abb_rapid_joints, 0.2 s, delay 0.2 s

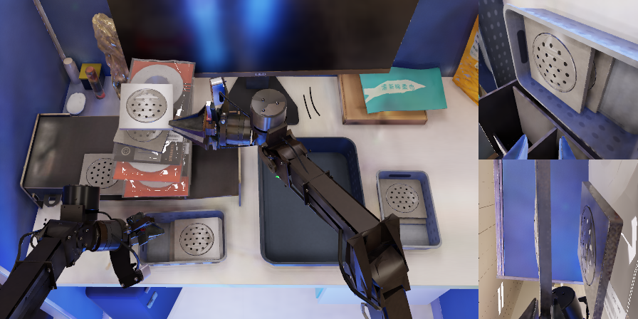R joints 23 129 110 21 -54 84, 504 72 289, 21 98 0, 10 -2 -100, 10. L joints -5 97 64 -29 38 158, 367 139 110, 24 -69 -68, 3 71 -71, 24. Camera -7 3 1005, 51 -5 -86, -11 -99 0
T_ROB_R: MoveAbsJ [23.1,129.2,110.0,21.0,-53.8,84.0], vmax, fine, tool0;
T_ROB_R: g_MoveTo 9.9;
T_ROB_L: MoveAbsJ [-5.5,96.8,64.5,-29.0,38.4,158.1], vmax, fine, tool0;
T_ROB_L: g_MoveTo 23.6;

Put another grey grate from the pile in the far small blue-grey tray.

T_ROB_R: MoveAbsJ [23.0,128.6,110.0,21.1,-53.4,83.9], vmax, fine, tool0;
T_ROB_R: g_MoveTo 0.0;
T_ROB_L: g_MoveTo 23.9;
